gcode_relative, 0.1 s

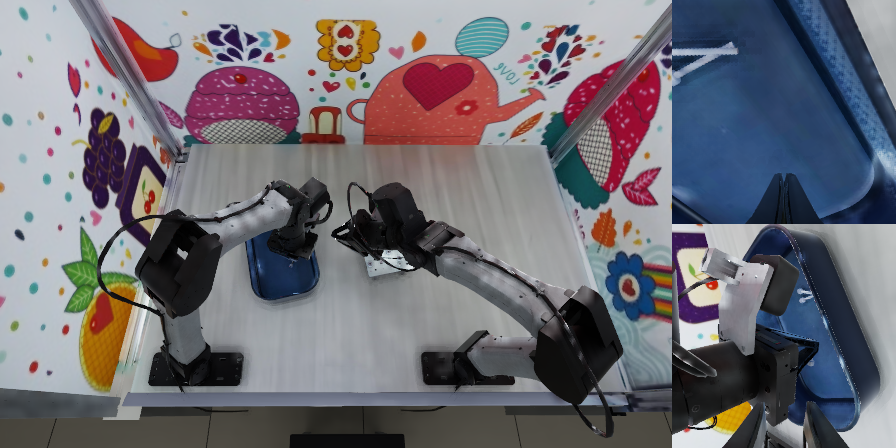R 256 -16 173, 30 71 -63, -22 -60 -77, 20. L 257 94 52, -6 3 -100, -33 -94 -1, 2. Camera -90 0 901, 46 -1 -89, 0 -100 1

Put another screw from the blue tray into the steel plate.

T1 G91 G1 X0.8 Y7.8 Z-2.1 A0.9 B-0.3 C0.0 S19.7
T2 G91 G1 X0.0 Y0.0 Z0.0 A0.4 B-0.1 C11.7 S0.0
